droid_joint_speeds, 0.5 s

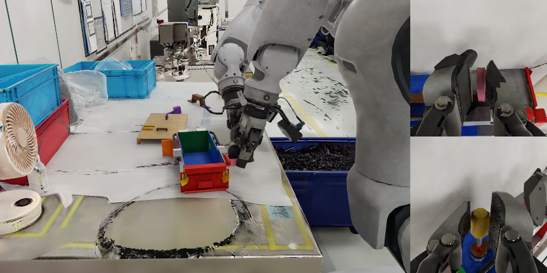R joints 36 -50 -54 -110 -109 0 -31, 338 -53 39, -10 69 -71, -13 70 70, 16. L joints -55 -95 51 -113 59 -35 -5, 351 54 37, 24 8 -97, -15 99 4, 7. Camera 447 791 400, -2 -93 -38, -100 2 0

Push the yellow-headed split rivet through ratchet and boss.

[-0.02, -0.02, 0.01, 0.05, 0.01, 0.01, -0.03, 1.00, 0.00, 0.00, 0.00, 0.00, 0.00, 0.00, 0.00, 1.00]
